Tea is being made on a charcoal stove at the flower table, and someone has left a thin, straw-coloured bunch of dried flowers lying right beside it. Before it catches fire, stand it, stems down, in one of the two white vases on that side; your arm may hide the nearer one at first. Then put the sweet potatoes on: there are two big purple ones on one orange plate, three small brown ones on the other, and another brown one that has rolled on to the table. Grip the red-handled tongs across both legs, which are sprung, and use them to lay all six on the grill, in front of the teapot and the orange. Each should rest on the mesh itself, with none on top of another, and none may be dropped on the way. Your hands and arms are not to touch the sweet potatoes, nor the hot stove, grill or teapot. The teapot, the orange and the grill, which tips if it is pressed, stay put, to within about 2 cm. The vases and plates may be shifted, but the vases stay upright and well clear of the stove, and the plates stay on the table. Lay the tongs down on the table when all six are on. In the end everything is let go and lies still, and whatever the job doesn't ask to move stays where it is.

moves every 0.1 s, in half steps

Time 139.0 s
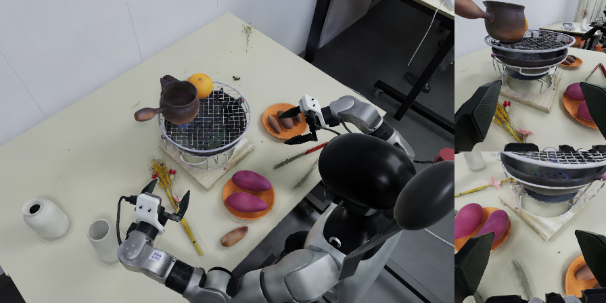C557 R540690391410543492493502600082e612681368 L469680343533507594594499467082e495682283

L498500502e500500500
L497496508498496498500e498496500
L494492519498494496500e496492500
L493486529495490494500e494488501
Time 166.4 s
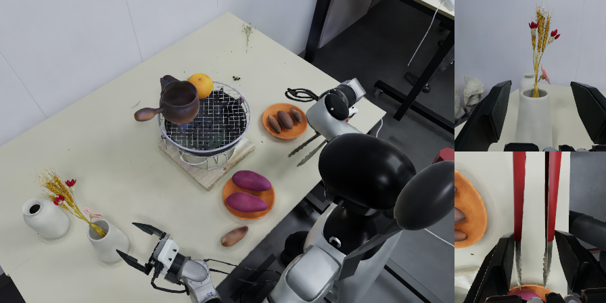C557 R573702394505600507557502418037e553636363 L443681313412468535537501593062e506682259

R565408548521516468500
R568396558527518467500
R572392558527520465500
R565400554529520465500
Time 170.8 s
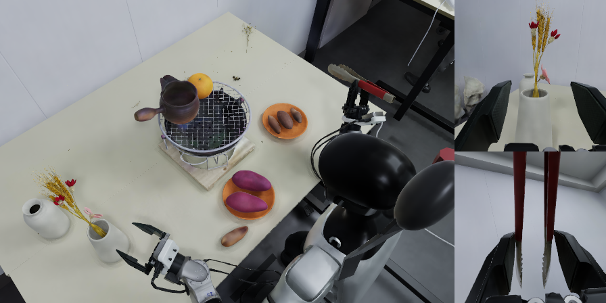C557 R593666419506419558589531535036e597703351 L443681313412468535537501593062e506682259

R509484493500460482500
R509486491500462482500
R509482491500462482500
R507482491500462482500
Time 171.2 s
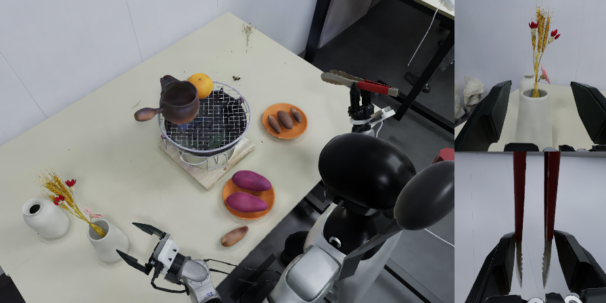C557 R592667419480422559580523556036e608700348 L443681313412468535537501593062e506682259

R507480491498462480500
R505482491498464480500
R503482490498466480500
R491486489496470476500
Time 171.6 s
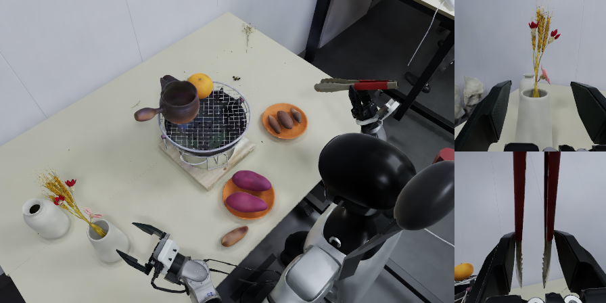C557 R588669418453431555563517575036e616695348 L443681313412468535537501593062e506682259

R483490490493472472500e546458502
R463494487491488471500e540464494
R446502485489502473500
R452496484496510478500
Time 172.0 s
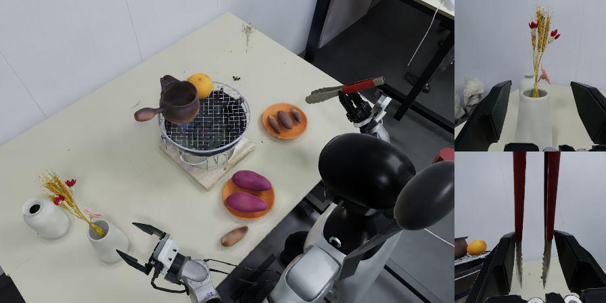C557 R580673417439446558559517579036e621690347 L443681313412468535537501593062e506682259

R448492485498516478500
R445496487498524476500
R453494486500522478500
R451496486500524478500
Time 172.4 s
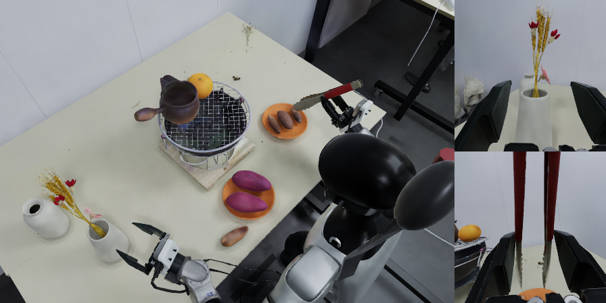C557 R569677415439459568569515570036e622690346 L443681313412468535537501593062e506682259

R447500489498528476500
R453494488500522480500
R455494490500524480500
R459498494498526480500
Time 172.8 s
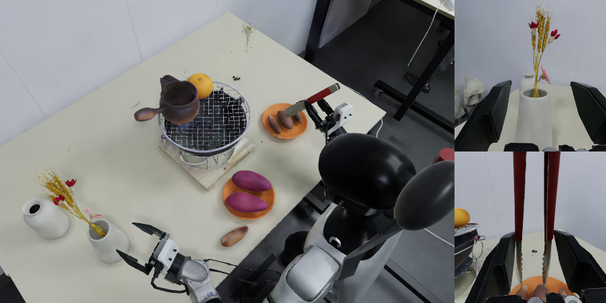C557 R558681413444471578579510560036e619692348 L443681313412468535537501593062e506682259

R457498492498524482500
R482492496501516488500
R490490497503514490500
R492486501503516492500
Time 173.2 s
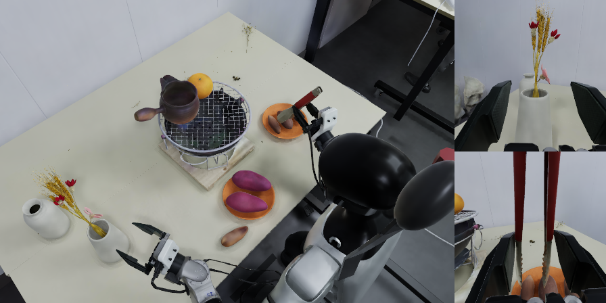C557 R552684412448480583584506554036e616694350 L443681313412468535537501593062e506682259

R486484499505514493500
R492484501503514494500
R498484502504512496500
R502482504506512495500
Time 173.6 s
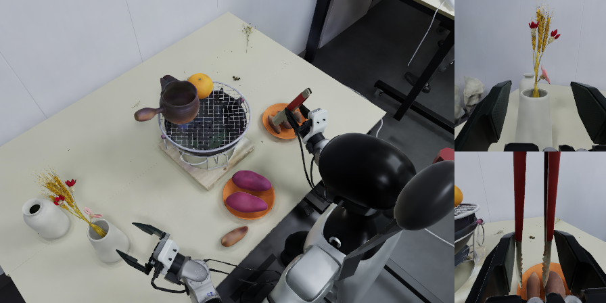C557 R547685411452485586587503549036e611696353 L443681313412468535537501593062e506682259

R505482506506512497500
R503480506506512497500
R502478504506512499500
R509476505506510501500
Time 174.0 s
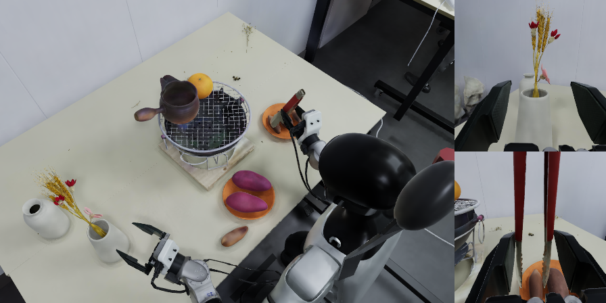C557 R544686410454488588589501546036e608697354 L443681313412468535537501593062e506682259

R515476507508508501500
R519474508508506503500
R519472508509506505500
R519472510509506505500
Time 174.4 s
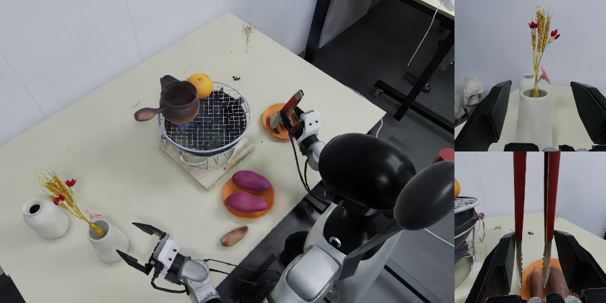C557 R544687410454489588589500546036e608697354 L443681313412468535537501593062e506682259

R519472510509506505500
R517476509508506503500
R511484505504504502500
R506492503
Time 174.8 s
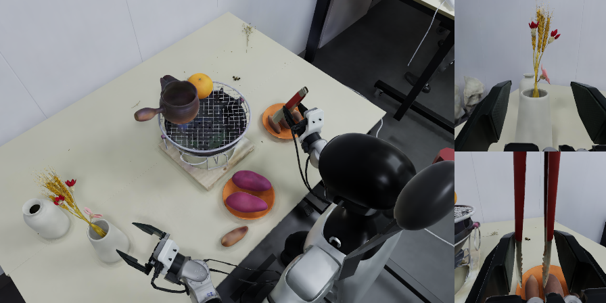C557 R546683411457484589590500544036e608697354 L443681313412468535537501593062e506682259

hold
hold
hold
hold
R498516496
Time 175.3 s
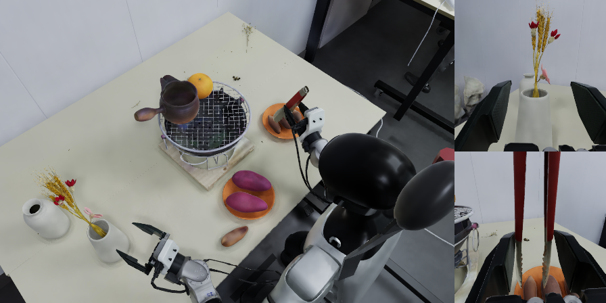C557 R547683411457484589590500543036e608697354 L443681313412468535537501593062e506682259

R495530494500502500500
R490540501
R487540509
R485538515
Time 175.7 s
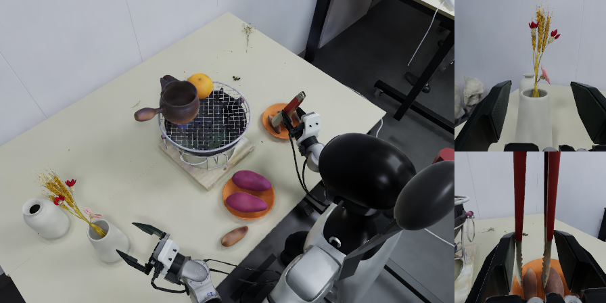C557 R546690412459485590591500542036e607699352 L443681313412468535537501593062e506682259

R486534517
R487526513
R489518509
R492510503502498500481
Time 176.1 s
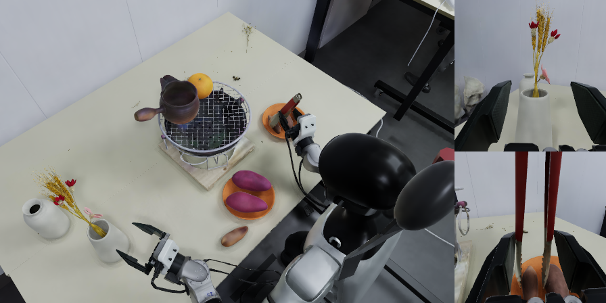C557 R545694415459485590591500542036e605700352 L443681313412468535537501593062e506682259

R494504499502500500481
R494500497502498500487
R492500497500498500487
R492500497500498502487
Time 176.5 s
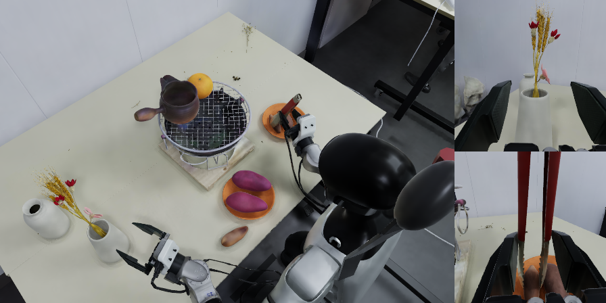C557 R545695415459485590591499541031e604700352 L443681313412468535537501593062e506682259

R494484497
R496470496
R496434496500494500490
R498408500500490502490
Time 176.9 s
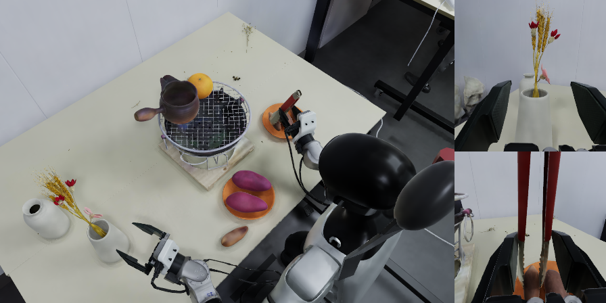C557 R544688415457484589590499544031e605698355 L443681313412468535537501593062e506682259

R494384497500482502490
R492374497498476502490
R484374495498466500490
R477384494496460500490
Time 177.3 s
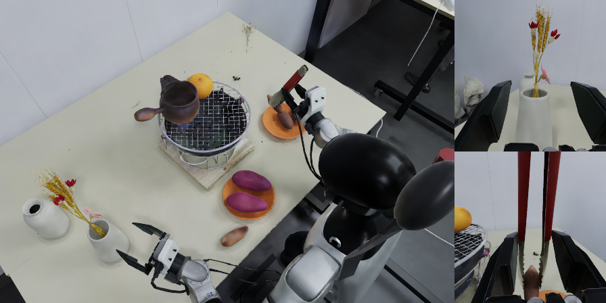C557 R541666415443483581582498557031e607689365 L443681313412468535537501593062e506682259

R471402493496456500490
R469412495494454503490
R472420499494454503490
R474422502494456503490
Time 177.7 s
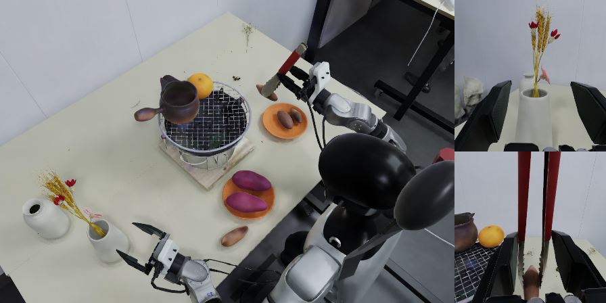C557 R535651413422484561562498579031e607679372 L443681313412468535537501593062e506682259

R486448503496472502490e488470519
R499476506496488502490e491492509
R505494506
R507492507
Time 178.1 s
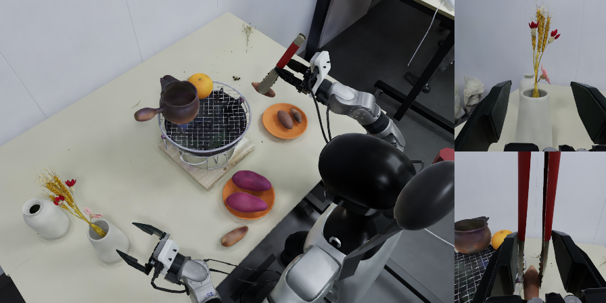C557 R533648413417486553554499584031e606676374 L443681313412468535537501593062e506682259

R507490507
R507490507
R505492506
R502494502
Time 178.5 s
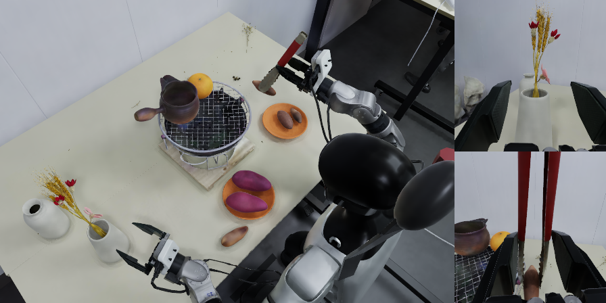C557 R534647413417485554555499584031e606676374 L443681313412468535537501593062e506682259

R500496500
hold
hold
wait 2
R484498497500492500490
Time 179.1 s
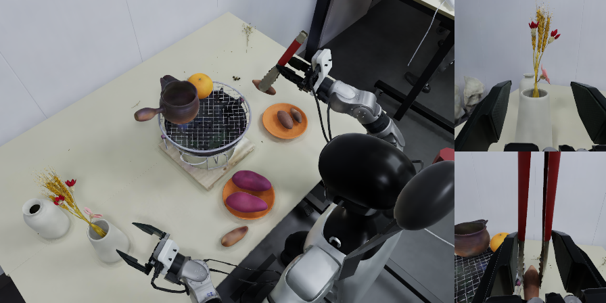C557 R534646413417485554555500584031e606676375 L443681313412468535537501593062e506682259

R465496493500484500490
R443496489500472500490
R431500490500466498490
R423502491500462496490
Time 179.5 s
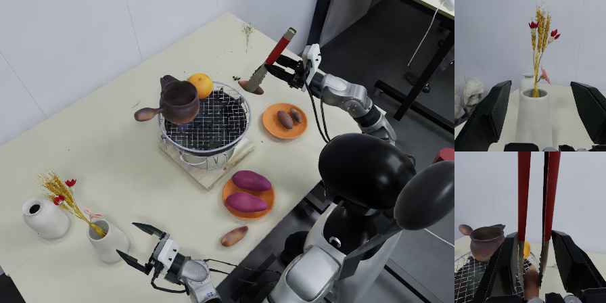C557 R523643411409483538538500592031e599674378 L443681313412468535537501593062e506682259

R421504491500460496490
R423506491500460496490
R423506491500462496490
R425510489502462496490
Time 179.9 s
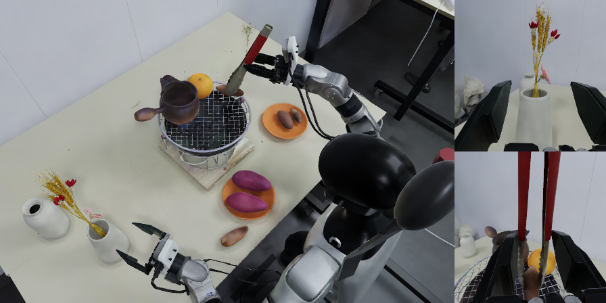C557 R509642408402483513513501599031e588670381 L443681313412468535537501593062e506682259

R425520491502462496490
R451544496502476496490
R474562498502488496490
R494552497
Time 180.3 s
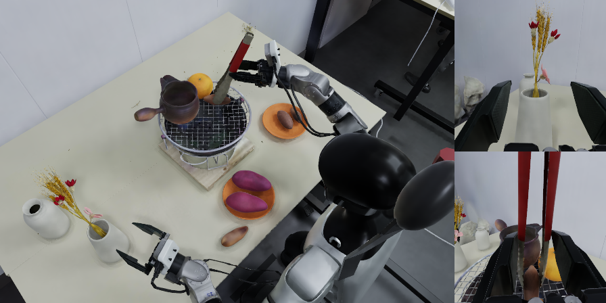C557 R501650408401485500500502600030e581670381 L443681313412468535537501593062e506682259

R495532494
R497514494
R495508492
R495502492504498500514
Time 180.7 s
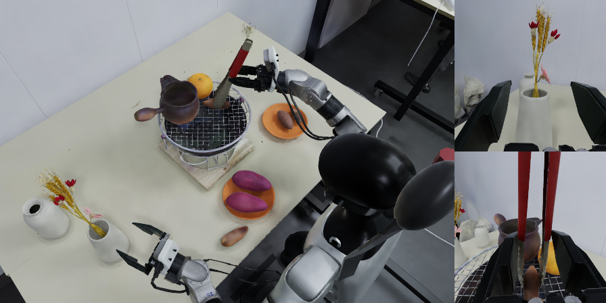C557 R501653408401485500500502600030e581672380 L443681313412468535537501593062e506682259

R497500492504498500510
R497498492502498500506
R497498492
R497498494
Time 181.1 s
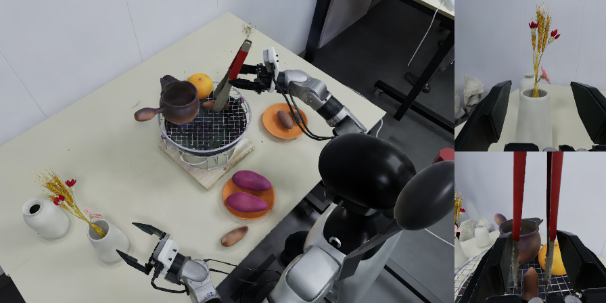C557 R501653408401484500500501600041e581672380 L443681313412468535537501593062e506682259

R497500494
R504480496
R510458497
R514444499
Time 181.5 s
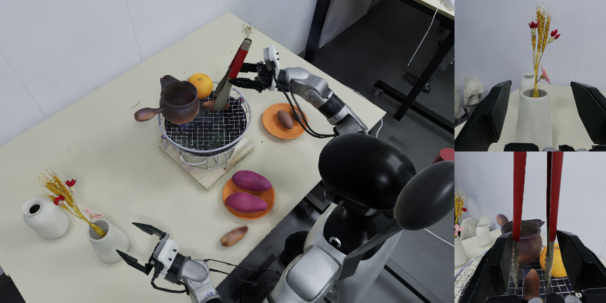C557 R501650407401486499499499600041e582671381 L443681313412468535537501593062e506682259

R516438501
R535460507498510502492
R551480511498520502492
R569488512498526502495
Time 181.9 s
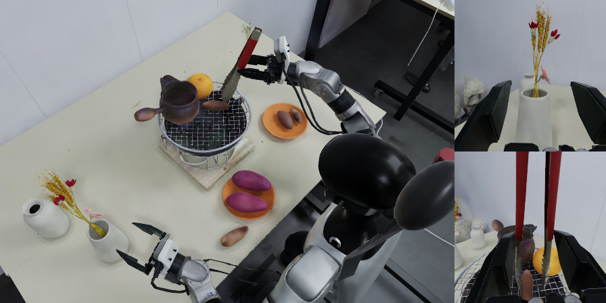C557 R508645409401486507507500600036e587669381 L443681313412468535537501593062e506682259

R577486511498530504500
R569484510500526504500
R571482508501528506500
R578486513500530504500
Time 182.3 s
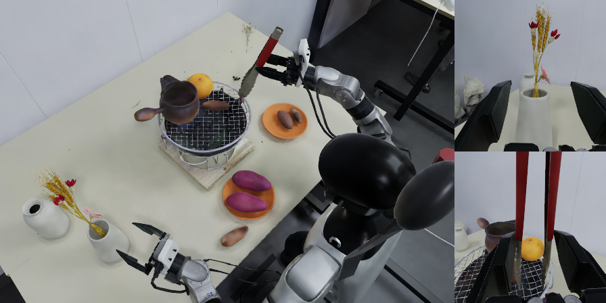C557 R519645411403486522522500597036e597671379 L443681313412468535537501593062e506682259

R569488512500526504500
R567496512503530506500e540522478
R572510514500536504500e541534470
R555510511500528504500
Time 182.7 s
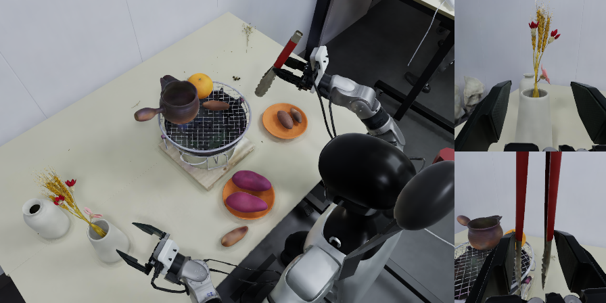C557 R532648413410486542542500591036e606676374 L443681313412468535537501593062e506682259

R551518509502530502500
R553534511502536502500
R543530510502528502500
R543526508504530502500
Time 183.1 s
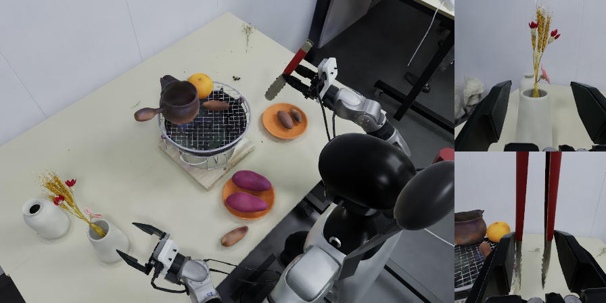C557 R540654414418486556556501583036e611682369 L443681313412468535537501593062e506682259

R547540512504536502500
R539538509502530500500
R541536508504532500500
R545548508504536498500
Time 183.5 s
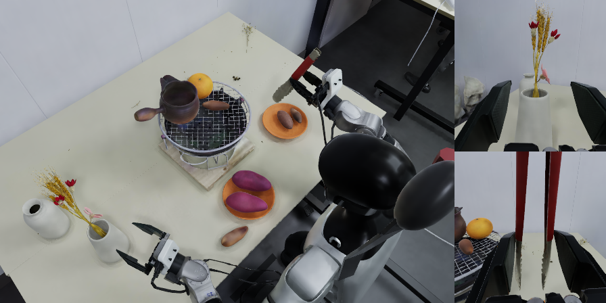C557 R547661415430485570571501571036e613687363 L443681313412468535537501593062e506682259

R537546507502528498500
R537542505504530498500
R545552506502536498500
R537548505500528496500
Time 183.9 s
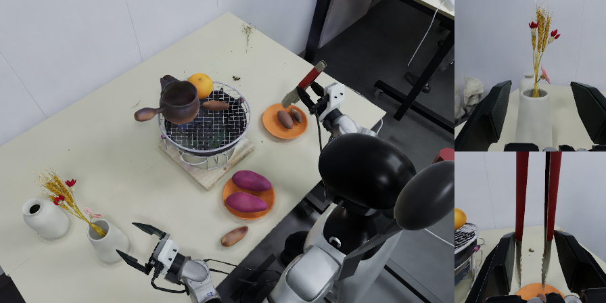C557 R554669416445485582583502556036e613693356 L443681313412468535537501593062e506682259

R532538503502526496500
R534540503502526498500
R536548503500528498500
R524532500502518496500
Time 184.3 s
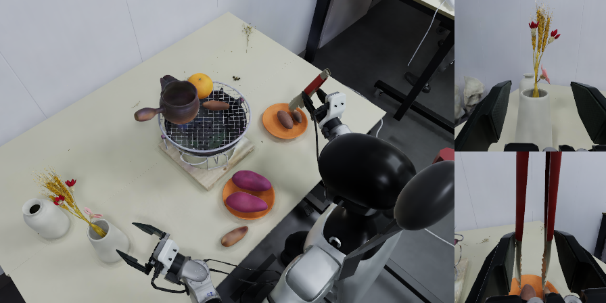C557 R559675417457485589590502544036e613696351 L443681313412468535537501593062e506682259

R520528500502514496500
R520530500500514496500
R520532500500516496500
R518526500500512496500
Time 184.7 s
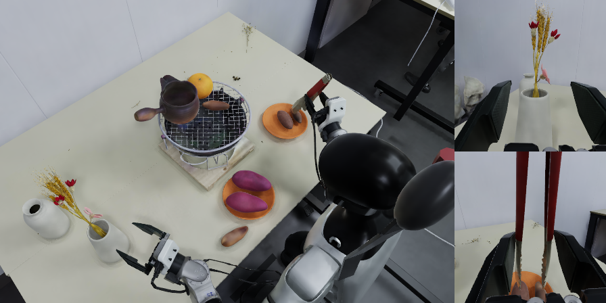C557 R562678417465484592593501536036e613697348 L443681313412468535537501593062e506682259

R516524499500510496500e507498489
R516524499498510496500
R512522499498510496500
R514522499500510496500
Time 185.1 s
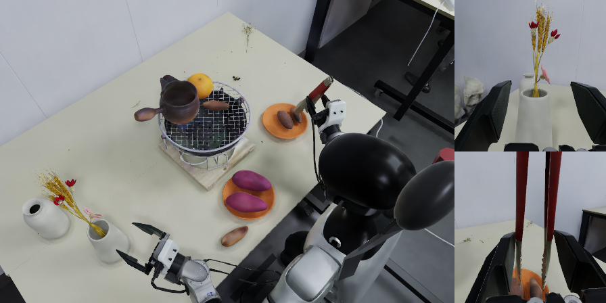C557 R564681417470484594595501530036e613698347 L443681313412468535537501593062e506682259

R512520497500506496500
R508514497
R504510498
R502510498
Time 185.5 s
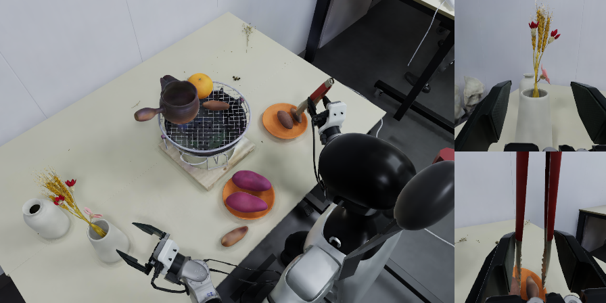C557 R565682417472484595596501528036e613698346 L443681313412468535537501593062e506682259

R502508496
R502508496
R502508496
R500504498
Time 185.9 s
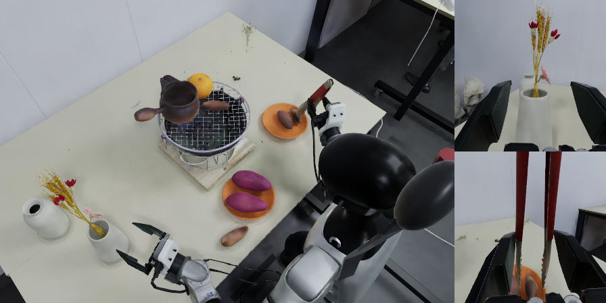C557 R565683417472485595596500528036e613698345 L443681313412468535537501593062e506682259

hold
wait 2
R501508506500496500500
R501518512500492500500
R502530522500488498500
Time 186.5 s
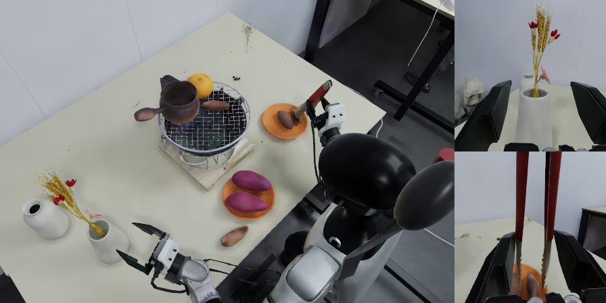C557 R565684417470485594595500531036e613698345 L443681313412468535537501593062e506682259

R502532526500488500500
R500532526500492500500
R498528524
R496524522
